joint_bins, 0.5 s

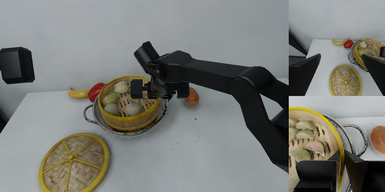R joints 32 133 112 -41 15 32, 497 -28 95, 53 4 -85, -3 -100 -7, 5. L joints 1 73 83 -50 -1 0, 357 306 335, 76 3 -65, 3 -100 -1, 86. Camera 35 3 549, 71 3 -70, -3 -100 -8

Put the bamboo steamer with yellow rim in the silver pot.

128 130 122 136 128 128 0 128 128 128 128 128 128 255
